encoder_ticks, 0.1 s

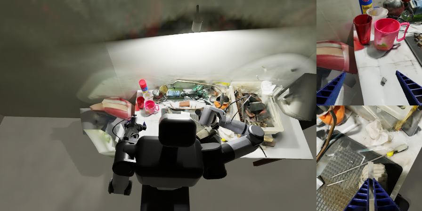R joints -45 -74 41 -135 -56 109 32, 297 -348 213, 20 -45 -87, -85 -53 8, 10. L joints 26 12 -5 -134 12 45 95, 345 230 124, 82 -10 -56, -14 -99 -3, 103. Camera -164 38 1369, 47 2 -88, 3 -100 -1
1538,1206,2520,507,1406,3293,2416,10,2339,2183,1994,519,2189,2561,3125,103

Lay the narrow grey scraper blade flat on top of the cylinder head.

1505,1186,2587,470,1408,3272,2478,0,2339,2183,1994,519,2189,2561,3125,103
